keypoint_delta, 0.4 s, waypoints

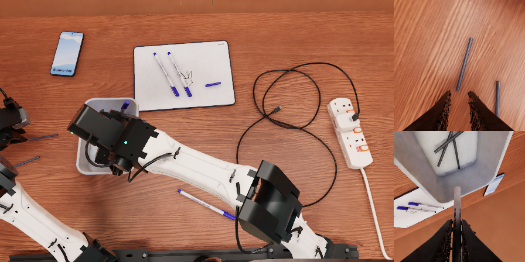R -186 736 308, -24 75 62, -92 -39 11, 8. L -477 863 314, 40 91 16, 40 -2 -92, 19. Camera 905, 0 93 35, 100 0 0

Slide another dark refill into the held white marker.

R500500500495498501506503500 L505506503498501503503501495
